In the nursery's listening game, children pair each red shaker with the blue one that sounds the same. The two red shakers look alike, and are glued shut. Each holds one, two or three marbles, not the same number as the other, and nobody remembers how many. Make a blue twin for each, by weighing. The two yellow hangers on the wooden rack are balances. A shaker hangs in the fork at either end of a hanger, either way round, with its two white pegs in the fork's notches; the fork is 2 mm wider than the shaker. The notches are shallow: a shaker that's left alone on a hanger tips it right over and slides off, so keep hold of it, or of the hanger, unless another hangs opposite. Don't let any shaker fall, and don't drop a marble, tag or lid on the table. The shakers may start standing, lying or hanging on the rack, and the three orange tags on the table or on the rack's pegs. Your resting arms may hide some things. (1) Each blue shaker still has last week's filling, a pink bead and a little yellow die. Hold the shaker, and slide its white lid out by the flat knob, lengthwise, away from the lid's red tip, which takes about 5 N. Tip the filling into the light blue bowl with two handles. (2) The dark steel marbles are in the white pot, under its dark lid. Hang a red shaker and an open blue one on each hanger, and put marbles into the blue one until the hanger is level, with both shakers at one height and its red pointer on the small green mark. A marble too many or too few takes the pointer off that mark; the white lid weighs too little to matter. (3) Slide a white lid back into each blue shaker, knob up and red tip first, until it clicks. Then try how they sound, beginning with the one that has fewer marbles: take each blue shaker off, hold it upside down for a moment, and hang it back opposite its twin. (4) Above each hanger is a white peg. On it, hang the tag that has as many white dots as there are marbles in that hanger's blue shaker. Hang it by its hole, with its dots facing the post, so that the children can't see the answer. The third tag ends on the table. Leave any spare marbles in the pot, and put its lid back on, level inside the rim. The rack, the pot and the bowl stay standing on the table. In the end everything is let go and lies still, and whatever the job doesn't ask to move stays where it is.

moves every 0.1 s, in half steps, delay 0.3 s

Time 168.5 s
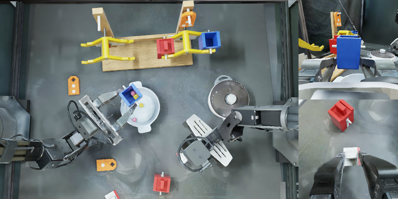C583 R528696234448573455436503577023 L491678275578498562438498578040

R508528494 L501504496
R509528492 L501502498
R509528492
R512530492
R512524492
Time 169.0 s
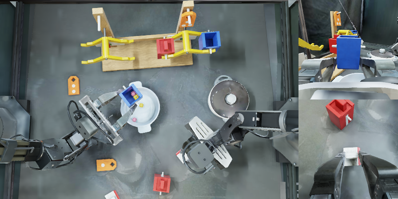C583 R528700234444571457437497578023 L491679275578498562438499578040

R511522493
R509522492
R512524492
R512522492
R511516491
